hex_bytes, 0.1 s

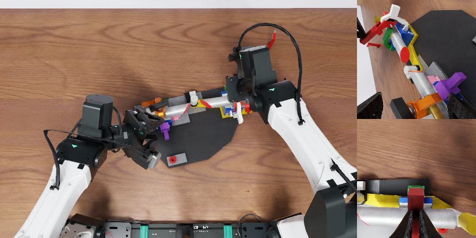R 166 751 363, -10 83 55, 99 0 17, 8. L -54 736 222, 74 59 32, -35 75 -56, 59. Camera 908, 0 95 32, 100 0 0

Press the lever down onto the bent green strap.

8027FE83F8027CF800E908008008008008008005F0
